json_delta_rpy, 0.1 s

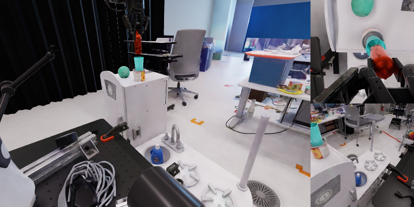R 559 368 590, 1 0 -100, 100 9 1, 34. Camera 135 -319 619, 55 72 -43, 79 -61 0

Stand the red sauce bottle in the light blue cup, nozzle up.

{"arm": {"position": {"x": 0.2, "y": 0.2, "z": -7.9}, "grip": 0.01}}
